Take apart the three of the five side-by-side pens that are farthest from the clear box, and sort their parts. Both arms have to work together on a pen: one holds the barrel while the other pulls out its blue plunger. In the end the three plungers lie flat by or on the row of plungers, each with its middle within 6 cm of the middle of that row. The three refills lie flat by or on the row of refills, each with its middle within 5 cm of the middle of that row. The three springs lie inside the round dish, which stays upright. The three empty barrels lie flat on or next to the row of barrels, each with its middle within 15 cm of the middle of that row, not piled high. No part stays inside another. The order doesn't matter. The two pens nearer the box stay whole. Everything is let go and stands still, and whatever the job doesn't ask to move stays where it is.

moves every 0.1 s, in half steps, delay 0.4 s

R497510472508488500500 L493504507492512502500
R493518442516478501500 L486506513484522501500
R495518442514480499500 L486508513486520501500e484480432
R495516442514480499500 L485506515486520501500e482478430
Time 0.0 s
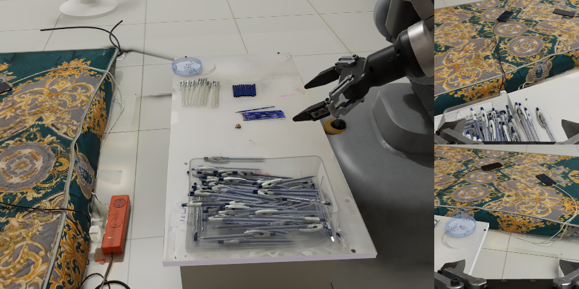C539 R542591589421557476472501596104e677552557 L528596392424560526533501594104e673554393

R493520434518476498500 L487512517482524500500
R494516440514478499500 L488508513486520501500
R494516440514478499500 L488506513486522501500
R493522436516476499500 L484508513482526502500
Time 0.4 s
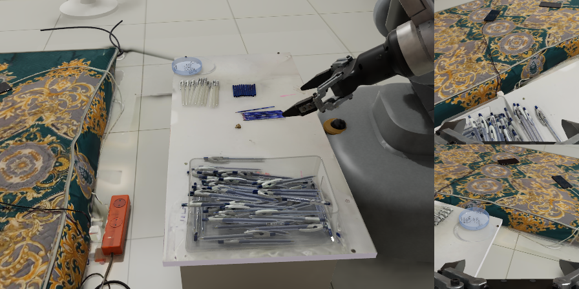C539 R540595580424559473461492592104e678550558 L526596394427562529545510589104e670552384

R494514440512478500500 L484506513486520501500
R495516442515478501500 L487508515486520501500
R493520434518476500500 L485510517482524502500
R496516440512480500500 L486506513486520501500e464480450
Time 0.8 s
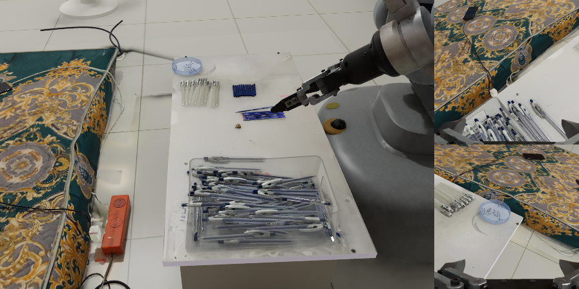C539 R539599569429564469447481583104e678548561 L523598397432565533558521579104e665550372

R494514440514478499500 L486506513486522501500e459478449
R493520436518474500500 L485508515482526502500
R492512440513478502500 L486508513486520501500
R492514440512480500500 L486506513486520501500
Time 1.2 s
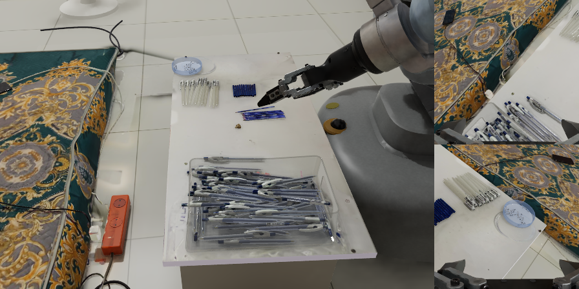C539 R538602557435567465435473571104e676546565 L520599399437569536569530566104e657547362

R491518434518476500500 L485508515482526502500
R494512438513478502500 L486506513486522503500
R494512440512478500500 L486508513486520501500
R491518436518476498500 L484510513482524500500
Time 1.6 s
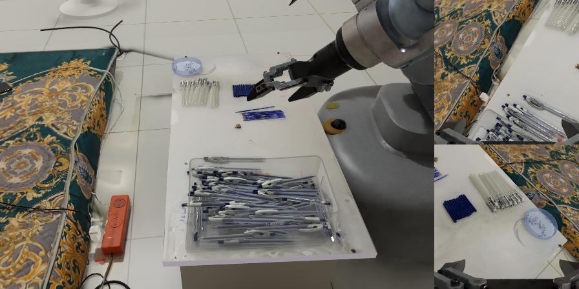C539 R537606546440572464425466556104e672545571 L517601402442572537578536551104e649543352

R492512440515480501500 L484506511486520501500
R496504468504490501500 L484508513484522501500
R498500490 L483510518478530502500
L478508521476534503500
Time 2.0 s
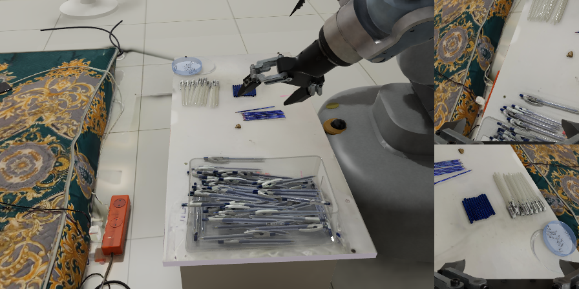C539 R535610535447576464417461539104e666545578 L515602405447576538585542533104e639539345

L479510518478532500500
L477510517476532503500
L476510515476532503500
L477510517476532503500
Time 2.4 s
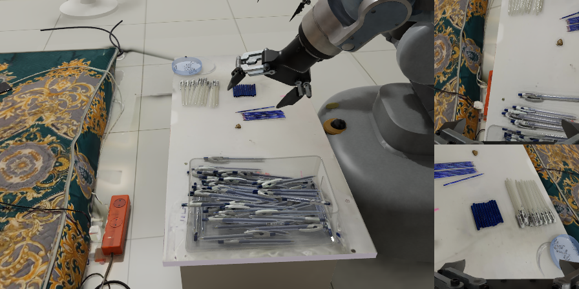C539 R534611529449578463415459532104e660545582 L511604408453581536588546510104e625533337

L475508517476532503500
L473504526480532502500
L471504526480532502500
L472504524478532504500
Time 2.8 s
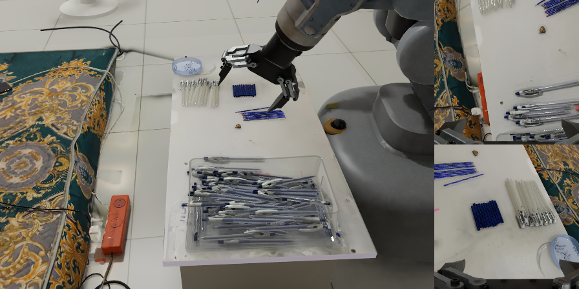C539 R534611529449578463415459532104e660545582 L507607411461586531587546482104e607526333

L474506523478532502500
L474508523478532502500
L472506522478532502500
L478506521480530502500
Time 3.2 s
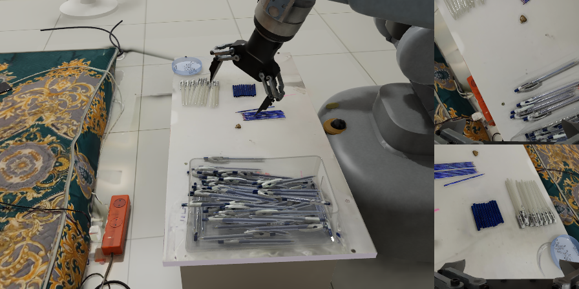C539 R534611529449578463415459532104e660545582 L503609415467591525579541454104e596537337

L479506518484524501500e450498516
L484506513486518501500e457488509
L491502504492510502500
L493502507494510501500
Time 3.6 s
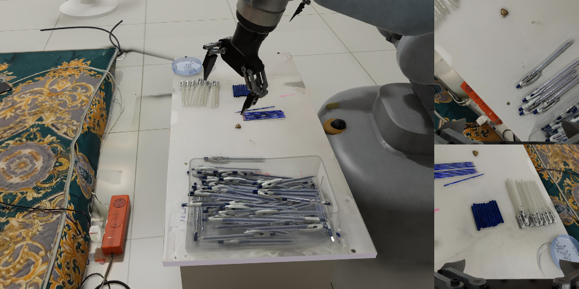C539 R534611529449578463415459532104e660545582 L498610418470594517565533431104e585544343

L491504508492512502500
L490504510492512500500e470486504
L491504508492512500500e468478502
L489502504490512502500
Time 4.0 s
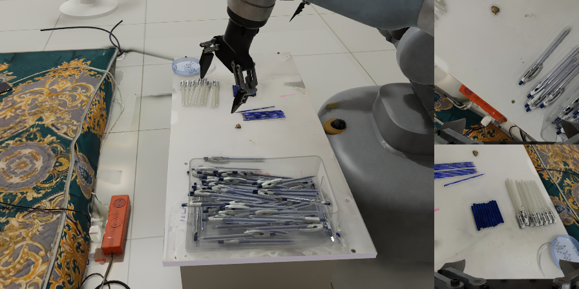C539 R534611529449578463415459532104e660545582 L496611420471595512557527422104e579544345

L493502504494510501500
L499500506
L500500500e493490497
Le493490497
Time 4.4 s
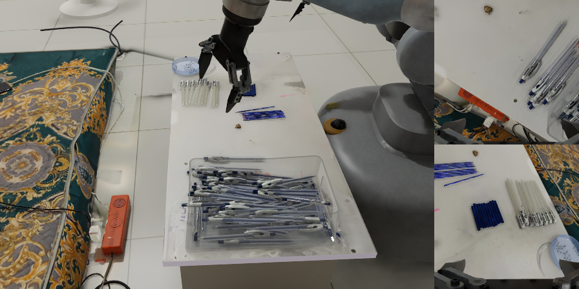C539 R534611529449578463415459532104e660545582 L494612422472596509550523416104e574542347

hold
hold
hold
L496524503495514493495
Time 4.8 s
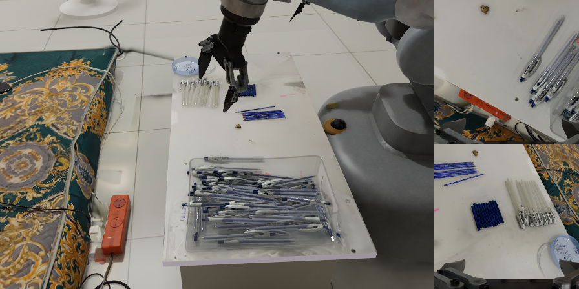C539 R534611529449578463415459532104e660545582 L493612423472596508546521414104e572542347

L493550505491528485495
L489562506490532482490
L488562502490532482490e451498528
L488560502489532484490e447490529
L488560500489534484490
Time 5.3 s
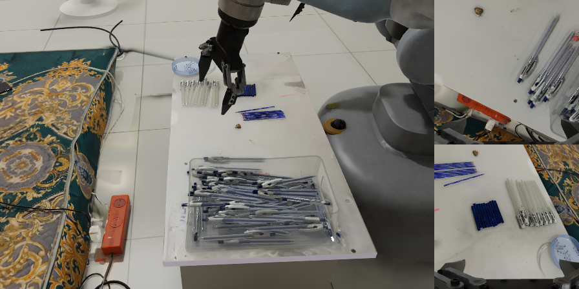C539 R534611529449578463415459532104e660545582 L493615423475597508540518410102e570542348

L489560504490534482490
L488556500491530484490
L492536500492518491490e458478523
L495530497495506497490e469470508
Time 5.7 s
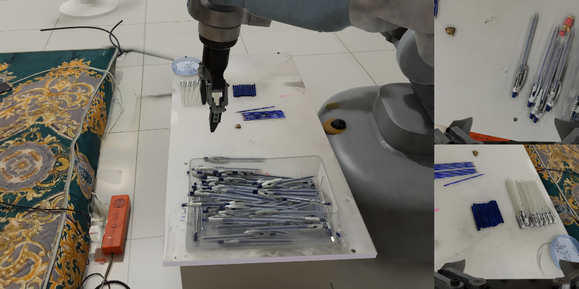C539 R534611529449578463415459532104e660545582 L492628424490599505518507402089e560542355

L495528495498502498490
L497530495498502498490
L500524502500502500490
L502522502500502500490e484480503
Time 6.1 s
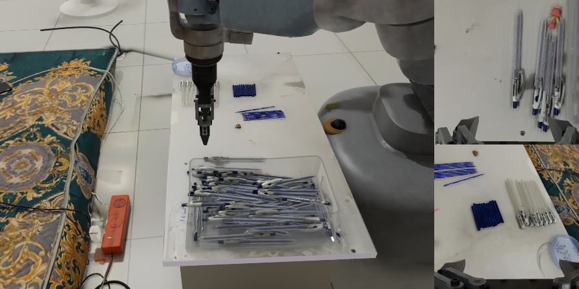C539 R534611529449578463415459532104e660545582 L491637425499600502501502400078e553543361

L504520501500502498490e480472502
L497512495498500500490
L498510498498500500490
L500512502498502500490
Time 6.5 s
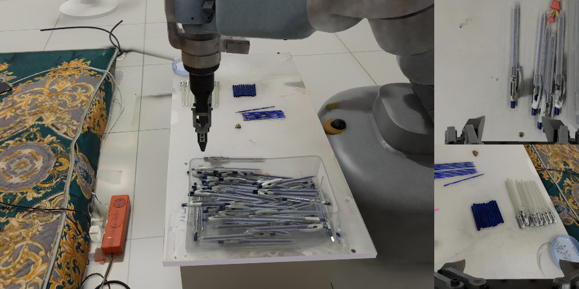C539 R534611529449578463415459532104e660545582 L489641425499600501500501400065e551542362

L500514502500502500490e485484505
L502512500500500498490e484478503
L499502496498500500490
L498500500500500500490
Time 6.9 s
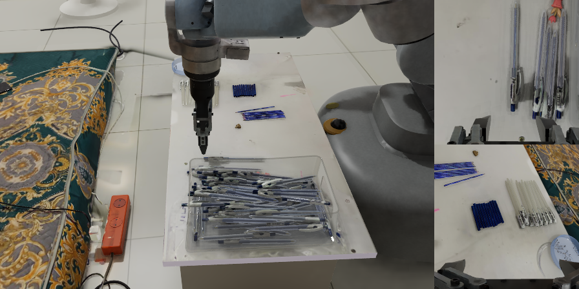C539 R534611529449578463415459532104e660545582 L489644425499600500499500400050e548538363

L500500502500502500490
L500500500500502500490
L500500502500500500490
L500500502500500500490
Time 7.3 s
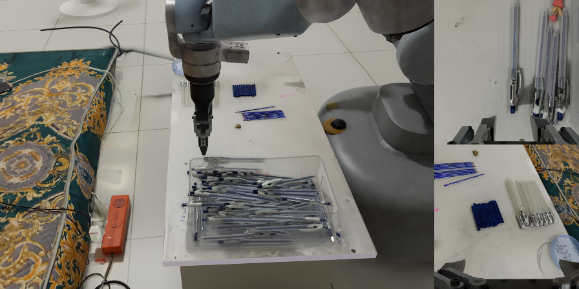C539 R534611529449578463415459532104e660545582 L490646425500600500499500400037e546536364

L500500502500500500490
L500500502500500500491
L500500502500502500494
hold
